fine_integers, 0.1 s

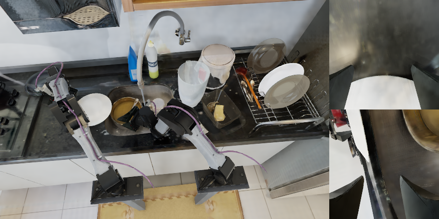R 343 224 174, 50 81 -30, -17 -25 -95, 54. L 470 520 193, 11 43 -90, 97 -25 0, 86. Camera -164 17 1087, 52 -2 -85, -9 -100 -3
34350,22442,17395,-18237,5212,-3674,5421,46962,52029,19319,-22289,-17181,-5180,8585

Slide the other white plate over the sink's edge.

34602,22579,17752,-18156,5199,-3742,5452,46862,51633,18929,-22480,-17097,-4960,8700
